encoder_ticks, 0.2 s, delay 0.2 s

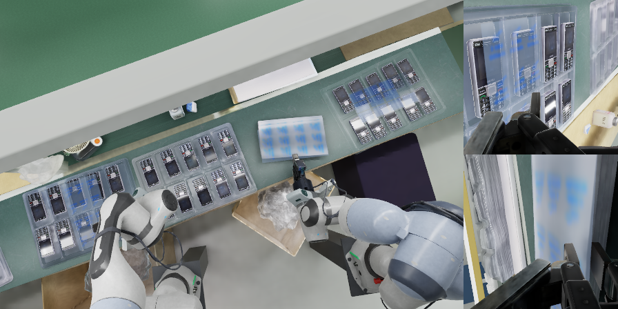R joints 33 19 13 -154 -131 117 82, 427 -153 49, 91 -1 -41, -41 2 -91, 17. L joints -5 -21 7 -165 64 110 -53, 273 589 188, -16 82 -55, -10 54 83, 70. Camera 319 131 1272, 13 -2 -99, -14 -99 0
2420,2264,2193,301,555,3375,2977,17,1989,1811,2128,172,2774,3302,1449,70

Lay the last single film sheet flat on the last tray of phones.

2418,2259,2191,301,556,3380,2962,17,1989,1811,2128,172,2774,3302,1449,70
